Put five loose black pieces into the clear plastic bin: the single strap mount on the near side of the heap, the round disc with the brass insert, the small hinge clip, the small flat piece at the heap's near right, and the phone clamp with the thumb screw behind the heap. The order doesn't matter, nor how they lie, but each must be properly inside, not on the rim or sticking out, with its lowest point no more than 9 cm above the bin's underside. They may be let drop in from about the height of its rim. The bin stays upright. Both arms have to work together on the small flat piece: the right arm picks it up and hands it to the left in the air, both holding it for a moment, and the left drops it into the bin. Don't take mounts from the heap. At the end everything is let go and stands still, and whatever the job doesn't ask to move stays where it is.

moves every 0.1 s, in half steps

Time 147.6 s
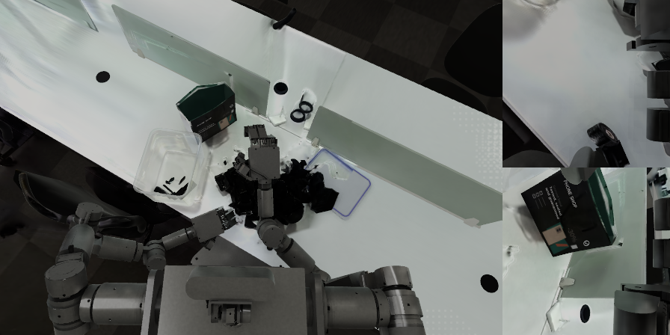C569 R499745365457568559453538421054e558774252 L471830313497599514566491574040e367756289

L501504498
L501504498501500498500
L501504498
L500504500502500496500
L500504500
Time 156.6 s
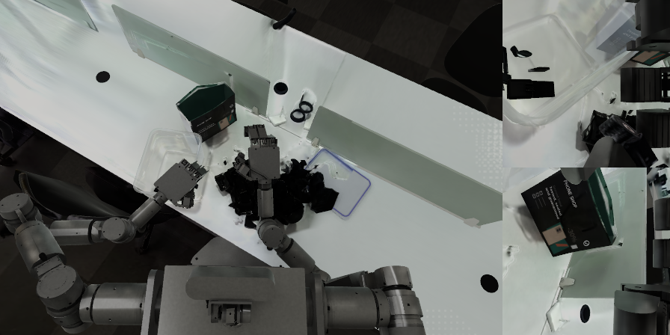C569 R499745365457568559453538421054e558774252 L451770339507599509529490595008e343727290

L480498516501496498506e484504482
L477500518498496499506
L476502516498496499507
L478500517501496498507
L478500517500496500506
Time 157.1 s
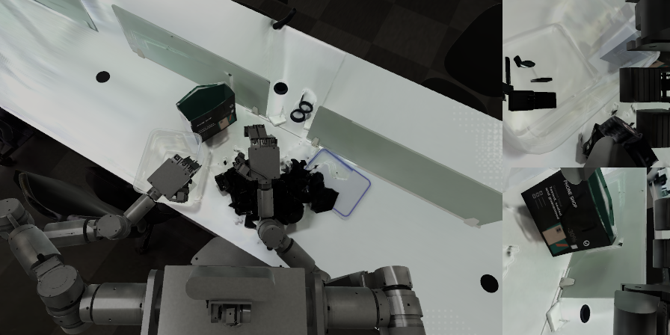C569 R499745365457568559453538421054e558774252 L445770344508599509526490596008e340726286

L478502517498496499506
L483500514499496497506e489504485
L482504512500496500506e490508483
L479508515498496499507
L479508515498496499507
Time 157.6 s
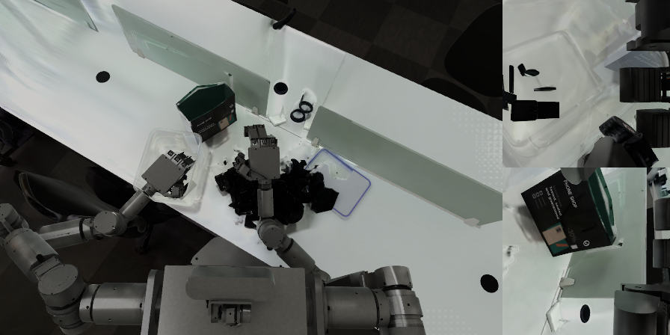C569 R499745365457568559453538421054e558774252 L440771348509599508522491597008e337726283

L476508516500496500506
L479508515501496498506
L478508517498496499506
L479508515498496499506
L482506512501498498507
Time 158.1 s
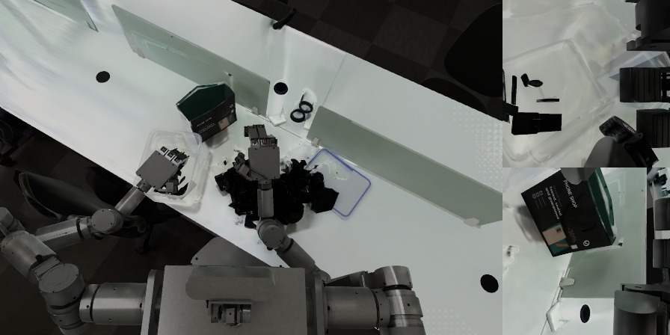C569 R499745365457568559453538421054e558774252 L434773352510599507519491598008e335726280

L485508509500498500507
L485508509500496500505
L487508510498496499506
L487510510500498500507
L488508508500498500507
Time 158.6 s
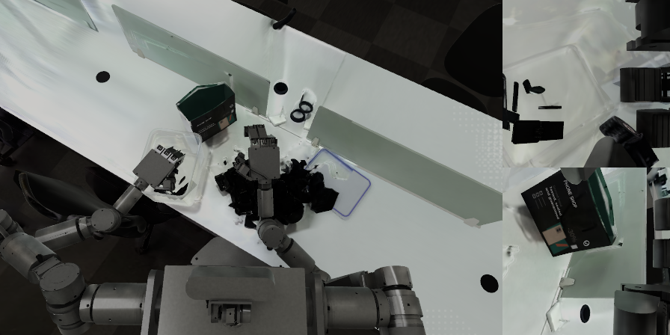C569 R499745365457568559453538421054e558774252 L431775354511599507516491598008e335727279

L489508506500498500506
L491506505500498500505
L491506505500498500506
L494504504498500499506
L494504504500500500507
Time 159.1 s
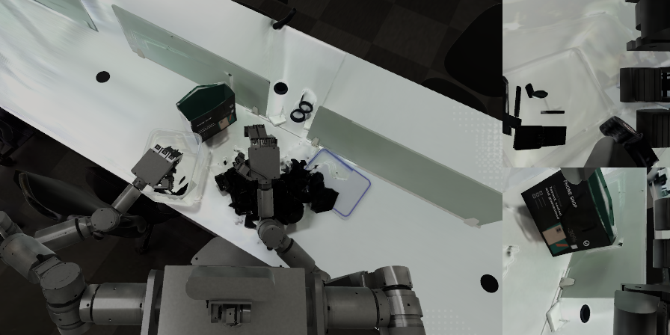C569 R499745365457568559453538421054e558774252 L428776356511599507515491599008e334728278

L494504504500498500507
L494504504500498500506
L497504503500500500507
L497504503500500500507
L497502503500498500505
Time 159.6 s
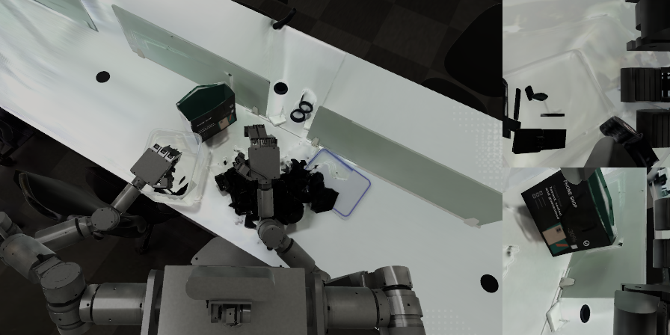C569 R499745365457568559453538421054e558774252 L427777357511599507514491599008e334728277

L495502502500498500506
L497502503498500499507
L497504503500500500507
L497502503500500500506
L497502503500500500505
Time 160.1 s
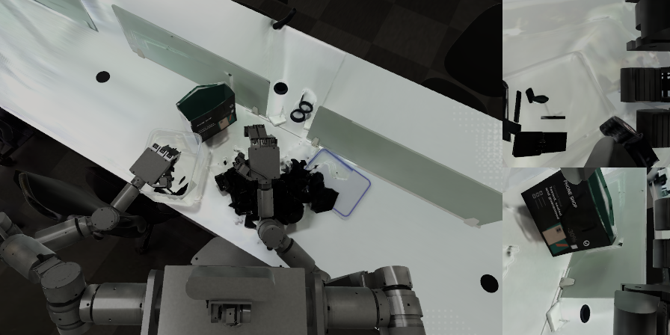C569 R499745365457568559453538421054e558774252 L426778357511599507513492599008e334728277

L497502503500498500506
L497502501500498500507
L497502501501500498507
L495504502500500500507
L495504502500500500507
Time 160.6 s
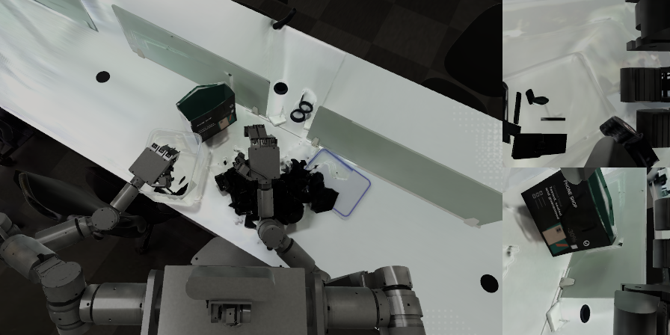C569 R499745365457568559453538421054e558774252 L425778358512599507513492599008e334729277

L500502500498500499506
L500500500500500500505
L500500500500500500505
L500500500500500500505
L500500500500500500505
L500500500500500500506
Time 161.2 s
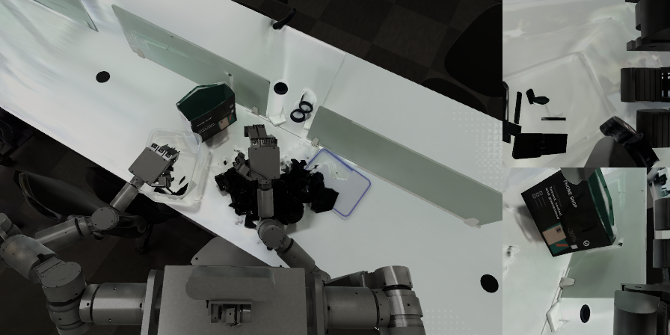C569 R499745365457568559453538421054e558774252 L425779358512599507513492599008e334729277

L500500500500500500539
L500498500500500500539
L500498500500500500513
hold
hold
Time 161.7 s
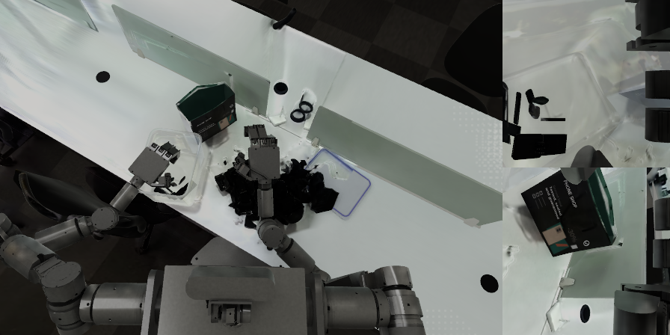C569 R499745365457568559453538421054e558774252 L425778358512599507513492599037e334729277

hold
hold
hold
L528500486504508502500e507504509
L598496444510532507500e523514527
L668486391520558509500e542522548
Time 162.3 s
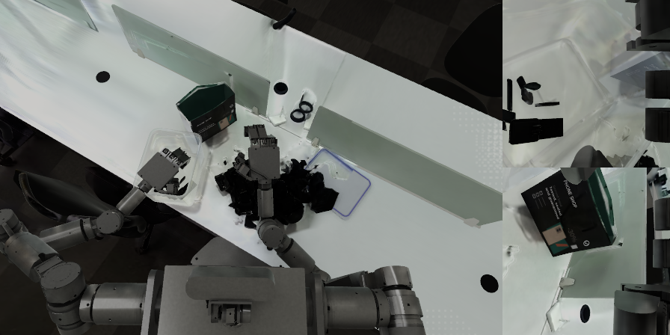C569 R499745365457568559453538421054e558774252 L439778350509599511529487595037e337730281

L700474346529574508500e558524564
L687468321535576509500e564518564
L639468337534566506500e559510555
L582480389523542503500e540504534
L530492456508516501500e516502513
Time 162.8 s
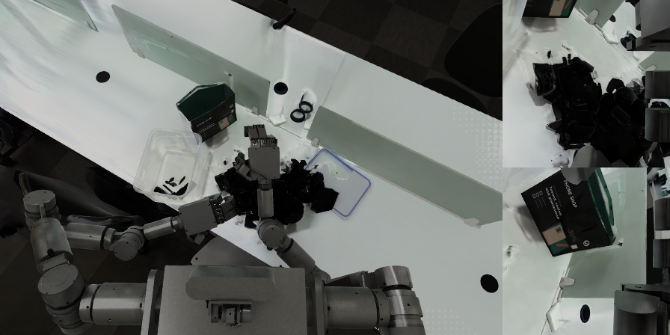C569 R499745365457568559453538421054e558774252 L476772313514595529574470561037e350734293

L506498492
hold
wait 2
L506508501e506504502
L520532498499502502500e521520507
L540560493496506505500e540540508
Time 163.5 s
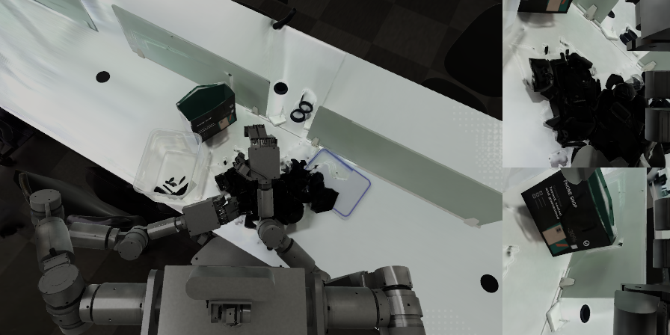C569 R499745365457568559453538421054e558774252 L479777313514595528575471560037e354737294

L556584485491508505500e559558505
L572600474491508507500e574570501
L585610462492510508500e590578493
L593612444489512506500e599578481
L594604433491510507500e599572471
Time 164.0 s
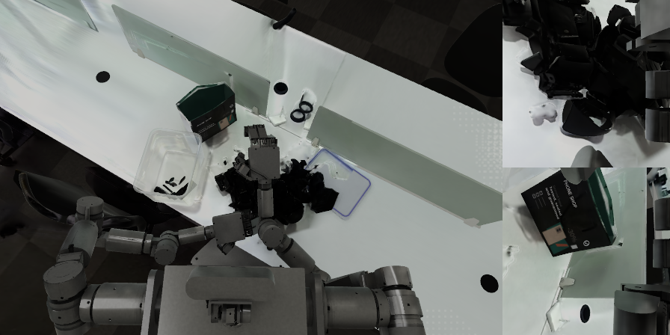C569 R499745365457568559453538421054e558774252 L500805304509598518581482556038e375755292

L592592426492510508500e599564462
L587576424492510508500e592552457
L573558431493508506500e578538459
L556540445494506504500e560526467
L532520470e535514480
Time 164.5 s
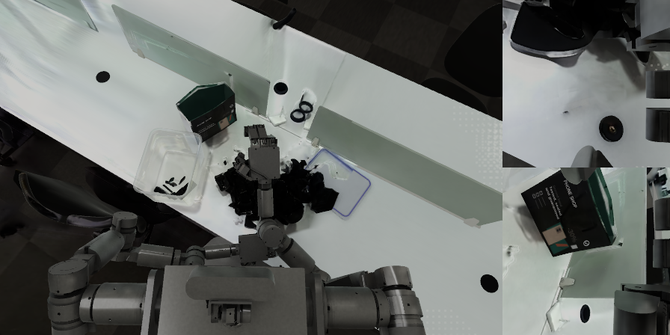C569 R499745365457568559453538421054e558774252 L518822287505599511586490550038e395767283

L512508488e512504492
L503500497
hold
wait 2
L502508501e506498502
L507524505497498503500e519494506
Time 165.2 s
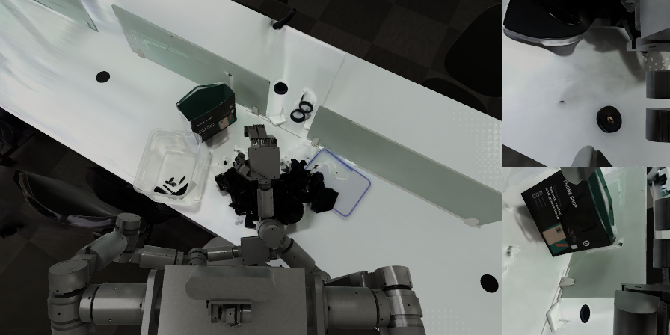C569 R499745365457568559453538421054e558774252 L519824286504599510586491551038e398767283

L511538511e535490509
L517540522e547486513
L520530530e549484512
L520514530505502498500e542484509
L513504521505502498500e525488506
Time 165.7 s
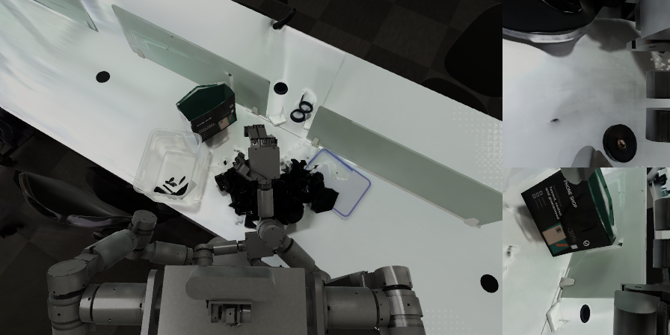C569 R499745365457568559453538421054e558774252 L523832292504599510586492551038e408764285

L507500509e512494503
hold
hold
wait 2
L500502500
L499504502
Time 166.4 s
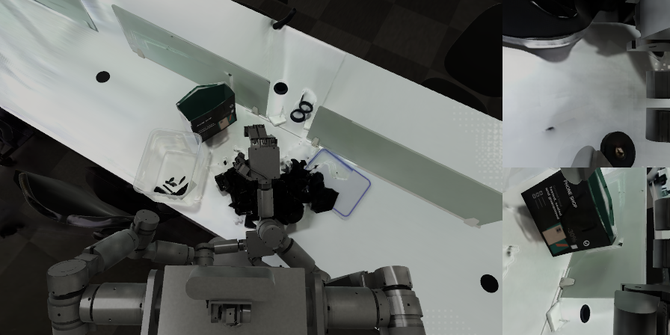C569 R499745365457568559453538421054e558774252 L524832293504599511586491551038e410763286

L499506502
L499506502
L499504502
L500504500
hold
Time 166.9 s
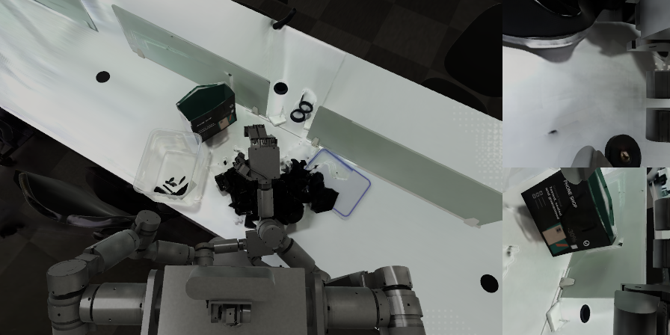C569 R499745365457568559453538421054e558774252 L524833294504599511586491551038e411763285

L500504500
L500506500
L500504500
L500504500
L500506500
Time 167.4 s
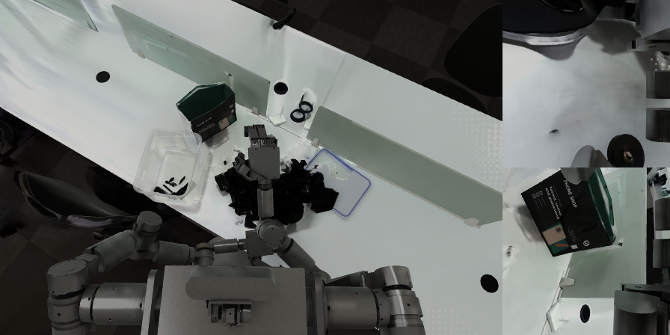C569 R499745365457568559453538421054e558774252 L524834294504599511586491551038e412763285

L500506500
hold
hold
hold
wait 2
L498502499500500500491
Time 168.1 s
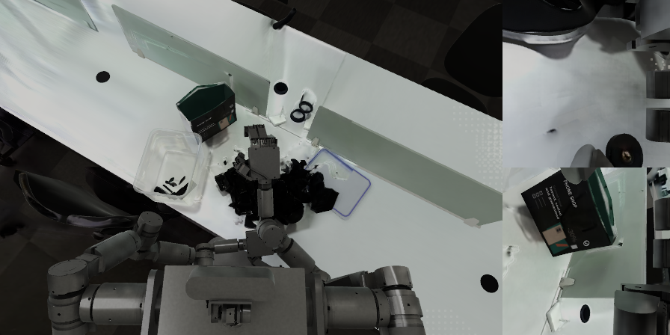C569 R499745365457568559453538421054e558774252 L524834293505599511586490550033e412763285

L498504499500500500491
L498506499
L499506497
L499504497
L498504499
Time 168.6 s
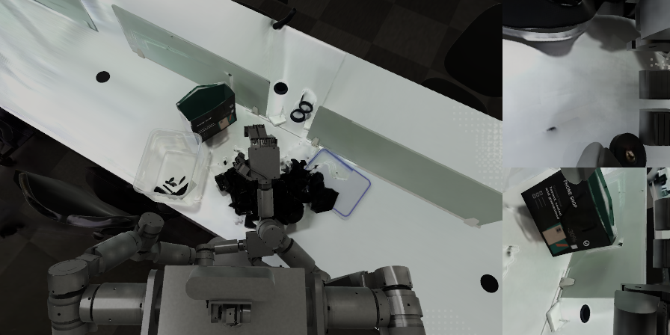C569 R499745365457568559453538421055e558774252 L524835293505599512586489550027e413763284

L498504499
hold
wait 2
L500502500502500496500
L500504500502500494500
hold
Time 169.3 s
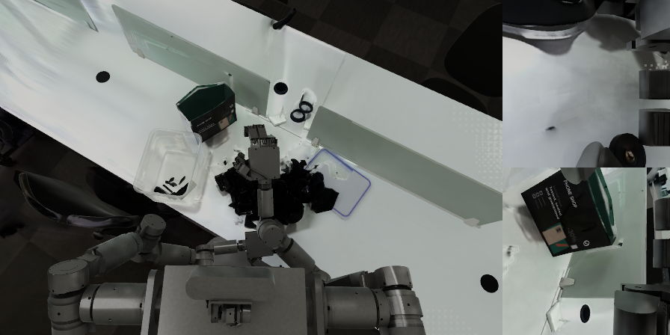C569 R499745365457568559453538421055e558774252 L524835293508599512585487550026e414764283

hold
hold
hold
L498502499500500500494
L498504499500500500494
L498504499
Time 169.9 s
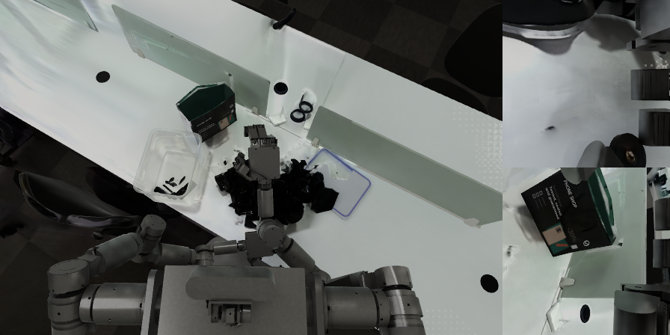C569 R499745365457568559453538421055e558774252 L524835293509599513585486550022e414764283

hold
hold
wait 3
L498496499
L498490499
L498482499
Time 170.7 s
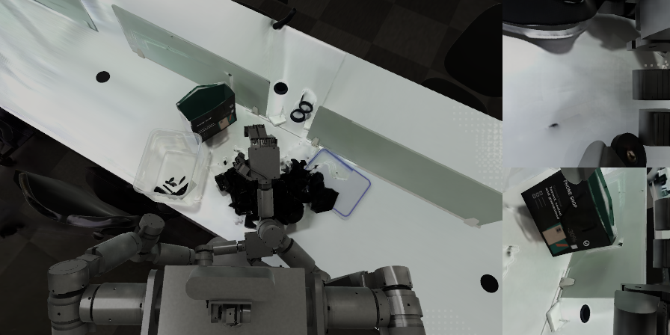C569 R499745365457568559453538421055e558774252 L524834293508599513586487550021e412764283

L497476501
L499486502
hold
hold
hold
hold
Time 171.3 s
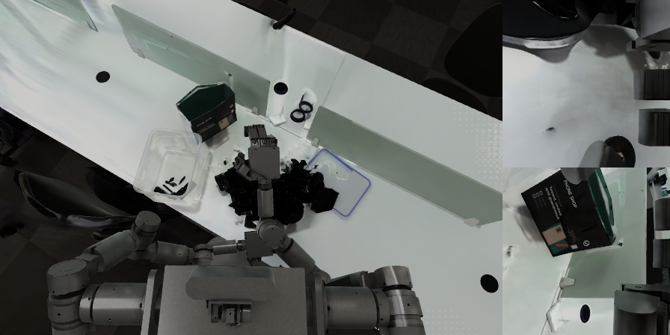C569 R499745365457568559453538421055e558774252 L524832293508599513586487550021e410763285

L500502496502500501516
L498502495503500499516
L499502497503500499507
L501502498
L500504500
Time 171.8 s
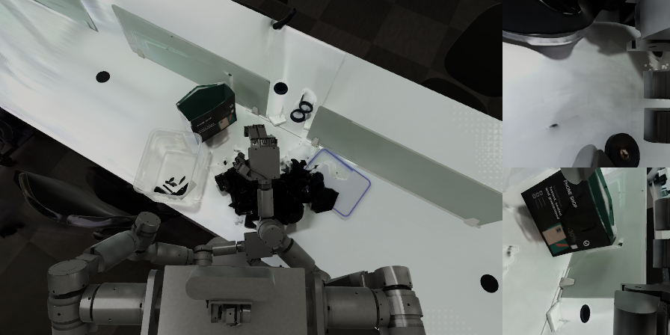C569 R499745365457568559453538421055e558774252 L523833293507599514585487550034e410764284

L500506500
L501504498
L500504500
hold
L500502500
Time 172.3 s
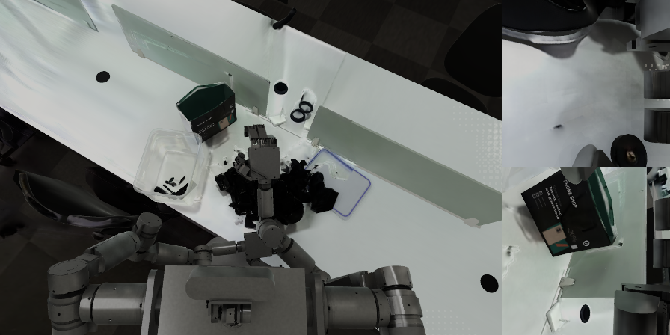C569 R499745365457568559453538421055e558774252 L523834293507599514585487550034e411764284

L499504497
L499504497
L498504499
L500506500
L500506500
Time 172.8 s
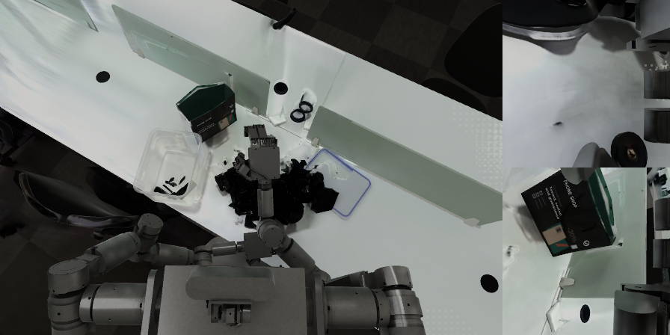C569 R499745365457568559453538421055e558774252 L523835292508599514585486550033e411764283

hold
hold
hold
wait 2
L499504497500500500491
L500506500500500500491
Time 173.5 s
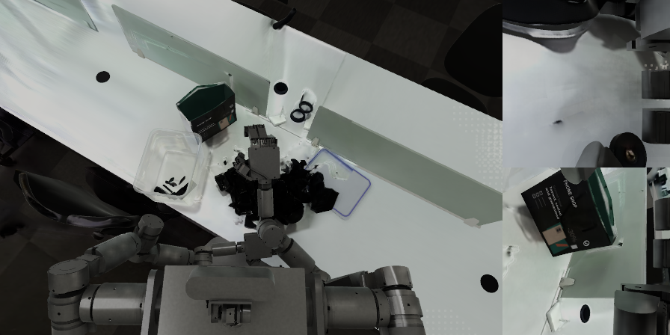C569 R499745365457568559453538421055e558774252 L523835292508599514585486550026e412764283

L500506500
L501504498
L500506500
L500506500
L501506498
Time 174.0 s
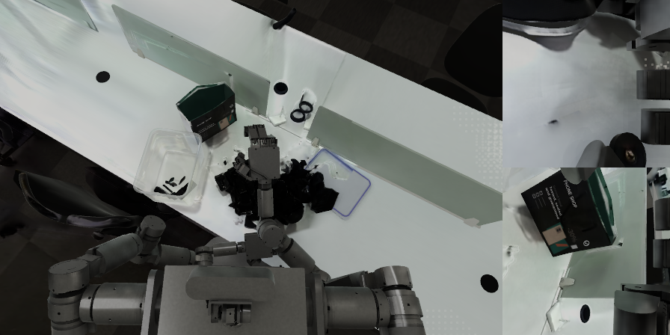C569 R499745365457568559453538421055e558774252 L524835292509598514585484550025e413765282

L500504500
hold
L500500500500500500500
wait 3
L501500498
L502502496498500504500
L503502497
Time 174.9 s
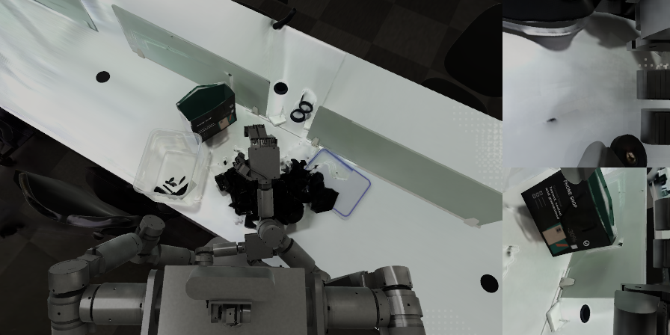C569 R499745365457568559453538421055e558774252 L524835292508599515585485550025e413765282

hold
L501502498
L498504499
L498504499
hold
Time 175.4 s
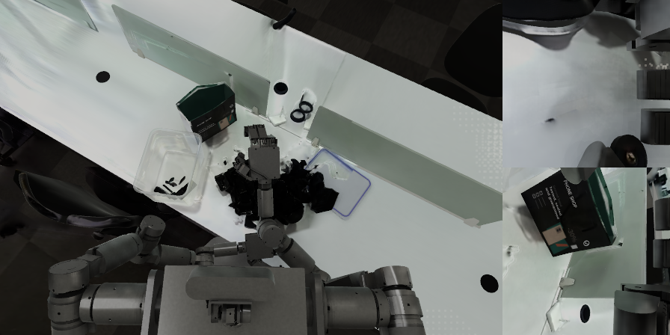C569 R499745365457568559453538421055e558774252 L524835292509599514585485550025e413765282

L500502500
L498504499
L498506499
hold
hold
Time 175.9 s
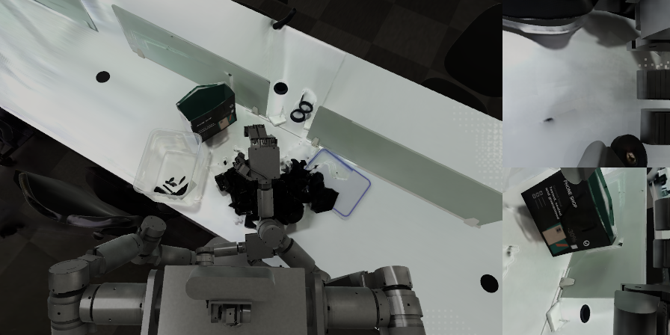C569 R499745365457568559453538421055e558774252 L525835292509599514585485550025e414765281

hold
hold
L498502499500500500491
L498502499501500498491
L498504499
L498504499
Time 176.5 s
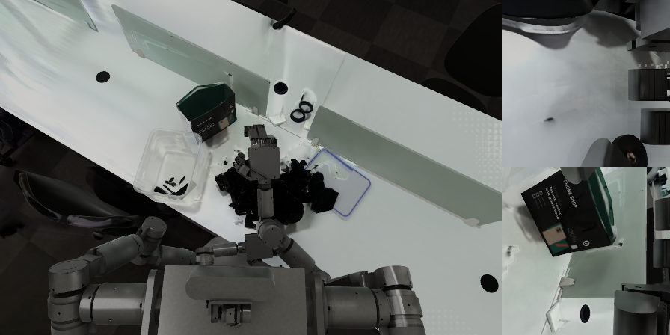C569 R499745365457568559453538421055e558774252 L525835292510598515585483550017e414765281

hold
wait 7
L500498500500500500510
L500494500503500499510
hold
hold
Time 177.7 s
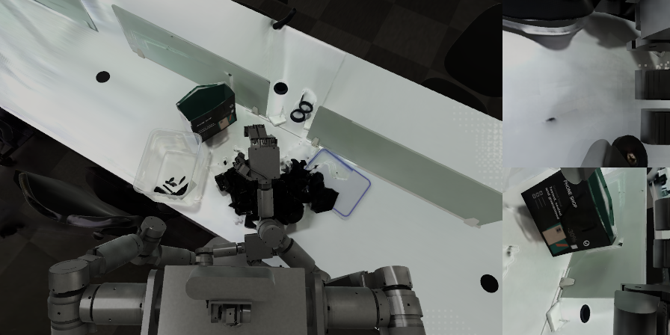C569 R499745365457568559453538421055e558774252 L524835292510598516585483550021e414765281

L500504500
L500504500
L499504497
L498506499
L498506499
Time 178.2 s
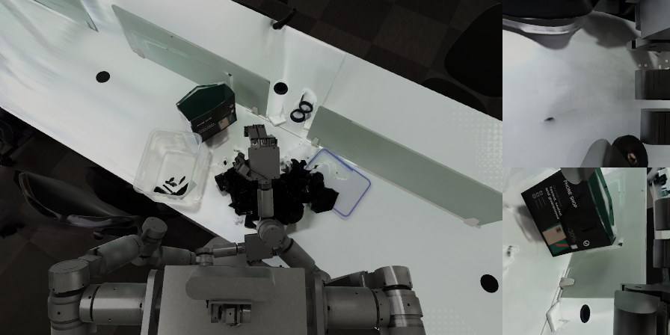C569 R499745365457568559453538421055e558774252 L525835292511598516585482550021e414765280

L498504499
hold
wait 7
L500504500496502498494
L500504500495502496494
hold
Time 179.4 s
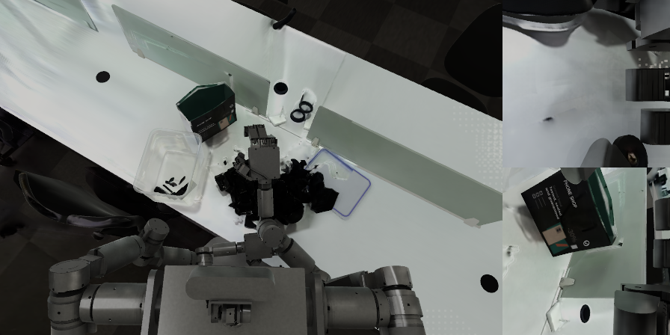C569 R499745365457568559453538421055e558774252 L525835292514598514585481549016e416765280

L498502499500500500505
hold
hold
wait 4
L498500499
L498496499
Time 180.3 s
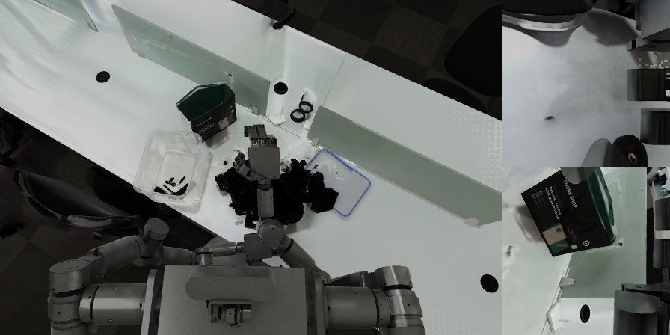C569 R499745365457568559453538421055e558774252 L525835292513598514585481549017e415765280

L498492499
L500490500
L499486502
L500482500
L501490498
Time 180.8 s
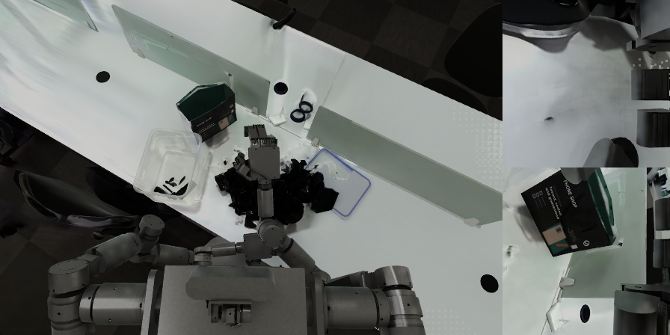C569 R499745365457568559453538421055e558774252 L524833291512598514585482549015e412764283

hold
hold
hold
hold
L499496497498500514524
L501494494496498531524
